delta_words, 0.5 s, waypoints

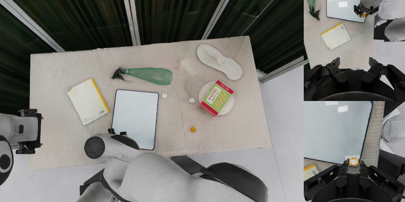R -178 932 -40, 0 100 0, 8 0 -100, 27. L -399 679 10, -2 100 0, 6 0 -100, 85. Camera 985, 0 98 17, 100 0 0

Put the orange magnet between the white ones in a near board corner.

R left 12 down 22 tipnear 1 close 27 L right 0
